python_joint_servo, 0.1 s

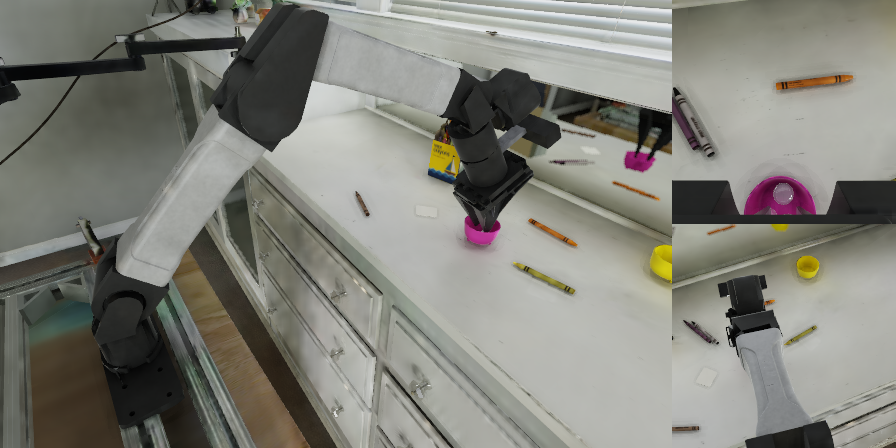R joints -12 133 114 -37 0 0, 540 -112 37, 55 -11 -83, -20 -98 0, 22. Camera 30 -409 400, 48 68 -56, 82 -58 0
arm.servo_j([-0.206, 2.321, 1.983, -0.638, -0.002, -0.001])
arm.gripper.move(0.022)

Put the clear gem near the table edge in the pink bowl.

arm.servo_j([-0.205, 2.320, 1.993, -0.641, 0.000, 0.003])
arm.gripper.move(0.024)
